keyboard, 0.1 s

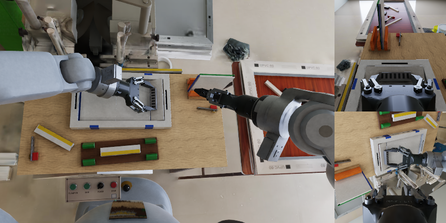R 191 603 228, -48 75 46, -85 -53 -1, 40. L 87 829 283, 78 63 3, 4 0 -100, 76. Camera 1068, 15 95 27, 99 -16 0

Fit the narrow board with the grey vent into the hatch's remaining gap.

L> j2 x40
